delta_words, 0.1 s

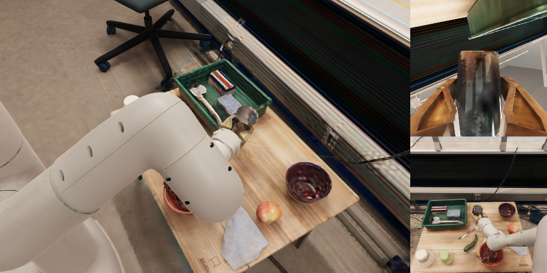R 125 773 724, 51 14 85, -80 -28 53, 75. Camera 917, 0 76 65, 100 0 0

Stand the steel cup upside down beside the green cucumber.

R left 36 up 32 near 28 tipaway 7 tipleft 5 close 41
